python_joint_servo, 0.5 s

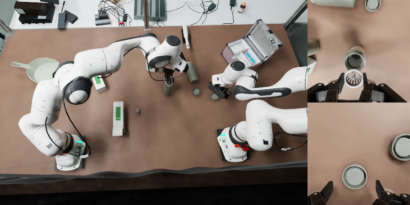R joints -101 47 92 -165 -75 131 -70, 307 -471 55, 0 0 -100, 76 65 0, 85. L joints -43 41 -27 -73 19 110 5, 357 -113 207, 0 0 -100, -97 -24 0, 41. Camera -217 7 1226, 38 -2 -93, -5 -100 1
right.servo_j([-1.760, 0.812, 1.608, -2.880, -1.301, 2.279, -1.221])
right.gripper.move(0.085)
left.servo_j([-0.749, 0.715, -0.478, -1.279, 0.332, 1.916, 0.093])
left.gripper.move(0.041)

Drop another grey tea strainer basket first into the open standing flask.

right.servo_j([-1.609, 0.772, 1.402, -2.851, -1.440, 2.363, -1.140])
left.servo_j([-0.801, 0.837, -0.458, -1.138, 0.360, 1.898, 0.090])
left.gripper.move(0.001)
